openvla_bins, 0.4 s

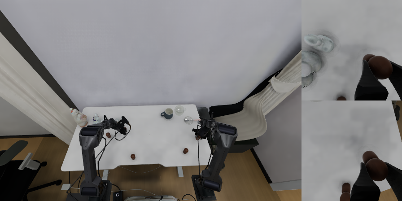R 400 304 1011, -1 64 77, 90 35 -28, 35. L -228 253 1050, 26 42 87, 66 57 -48, 34. Camera 1057, 1 -63 -78

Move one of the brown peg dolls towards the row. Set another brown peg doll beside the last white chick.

118 127 128 127 127 129 0 130 122 131 126 134 133 0
